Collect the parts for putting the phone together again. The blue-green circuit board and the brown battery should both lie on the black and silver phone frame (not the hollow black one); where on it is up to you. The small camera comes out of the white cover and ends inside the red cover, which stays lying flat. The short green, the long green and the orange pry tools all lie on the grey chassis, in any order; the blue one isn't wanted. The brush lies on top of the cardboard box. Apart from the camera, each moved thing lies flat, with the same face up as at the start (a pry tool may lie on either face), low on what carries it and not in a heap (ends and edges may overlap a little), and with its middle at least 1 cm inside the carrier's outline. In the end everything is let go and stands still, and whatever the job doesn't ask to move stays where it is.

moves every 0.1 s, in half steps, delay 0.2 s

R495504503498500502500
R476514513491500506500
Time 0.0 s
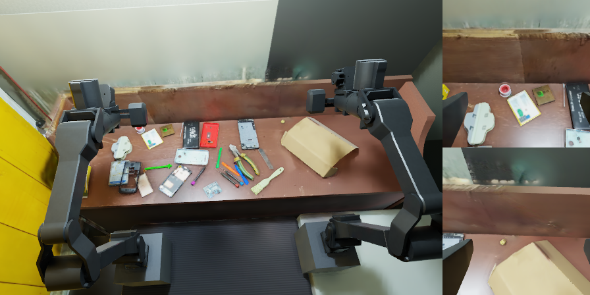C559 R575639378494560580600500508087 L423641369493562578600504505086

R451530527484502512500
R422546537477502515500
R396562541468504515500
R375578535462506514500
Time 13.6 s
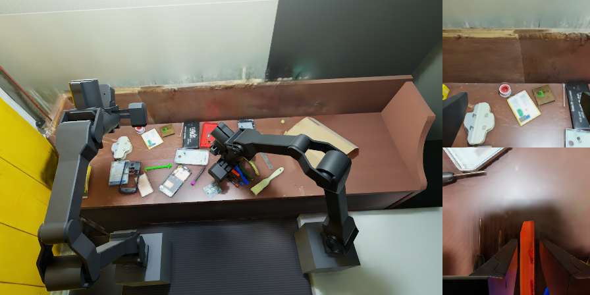C559 R500712358476595521566500575017 L423641369493562578600504505086

R502502498500500500494
R502492500502500500495
R502498498500500500495
hold
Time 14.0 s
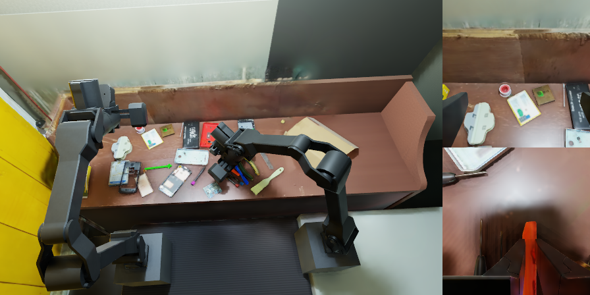C559 R500712358475594522566500575006 L423641369493562578600504505086

R503474503
R506450509
R516430529500516500495
R528426545500532500495
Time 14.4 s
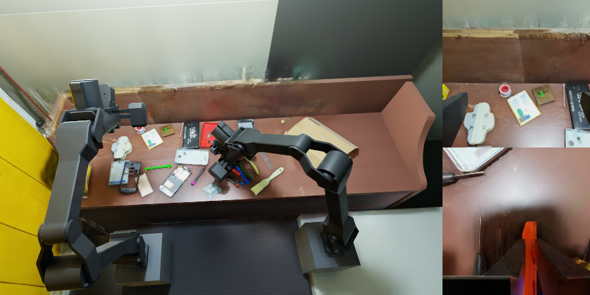C559 R501706359476595522568500574006 L423641369493562578600504505086

R521452532500524500495
R509482512500508500495
hold
hold
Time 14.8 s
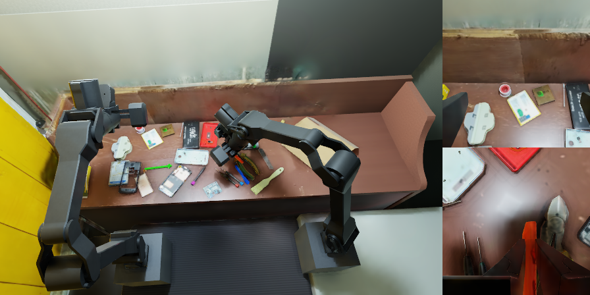C559 R504698365479595525577500564006 L423641369493562578600504505086

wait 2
R505504513500508500495
R523512550500532500495
R549524594500560498495
R571532624500580498495
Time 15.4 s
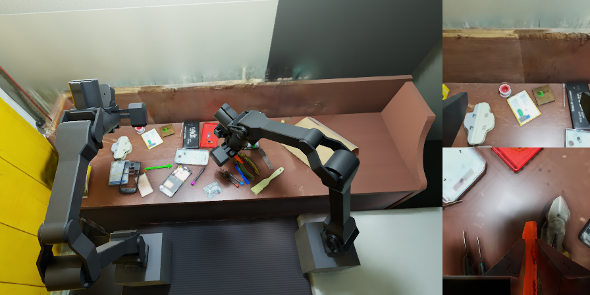C559 R505699368481595526581500559006 L423641369493562578600504505086

R584536623500584500495
R579532602502572502495
R555522566502548500495
R522510526500520500495
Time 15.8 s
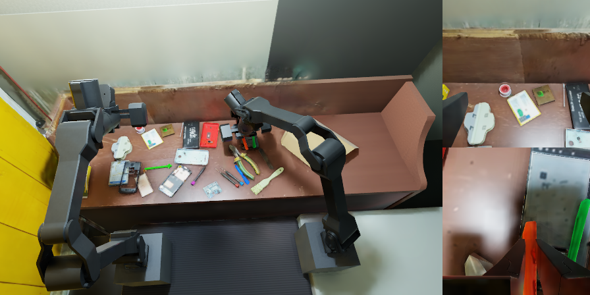C559 R521706393500595533600499504006 L423641369493562578600504505086

R503502505
hold
hold
hold
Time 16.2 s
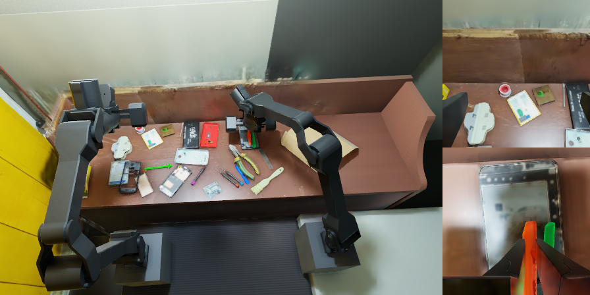C559 R522707395501595532600499499006 L423641369493562578600504505086

hold
R500504498
R500508498
R502508498
R502508498
R502510498
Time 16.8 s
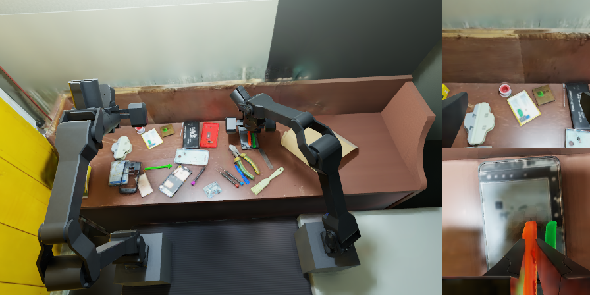C559 R522709395501595532600499499006 L423641369493562578600504505086

R500504498
hold
hold
hold
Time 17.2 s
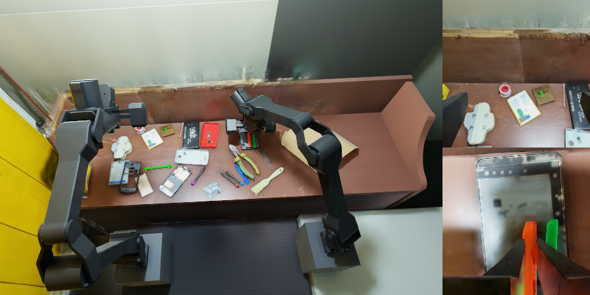C559 R522709394501595532600499499006 L423641369493562578600504505086

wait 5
R500500502500500500514
R500496502502500500513
R501474496502500500512
R504454489
R510434469496516501500
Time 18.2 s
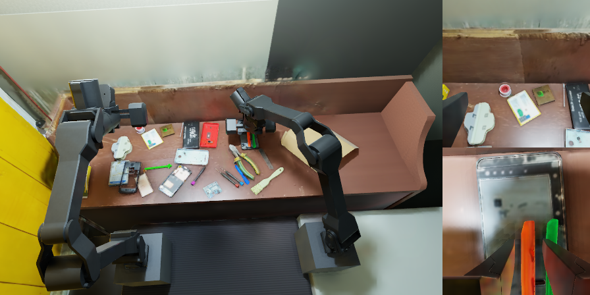C559 R523708394502594533600498499018 L423641369493562578600504505086

R516428452494532501500
R511454467497524503500
R506486489498508502500
hold
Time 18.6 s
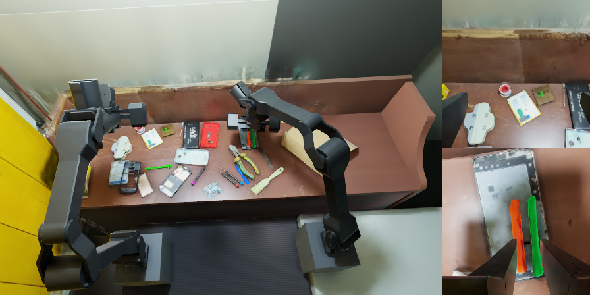C559 R524695387506595530599499484018 L423641369493562578600504505086

hold
hold
hold
hold
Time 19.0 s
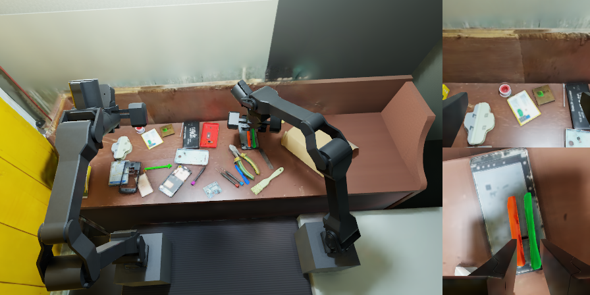C559 R525696388505595530599499485018 L423641369493562578600504505086

R501500496500502500500
R503504485498508500500
R505510468497516503500
R508514451493526506500
R511518438491532506500
R516522429491538506500
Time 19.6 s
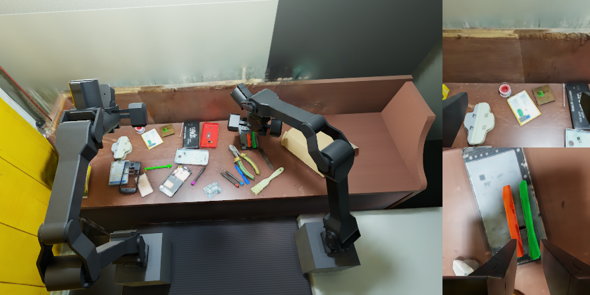C559 R526697382507596527597500476018 L423641369493562578600504505086

R522524420491540504500
R527526416491542504500
R531526416493544504500
R532526418492544502500
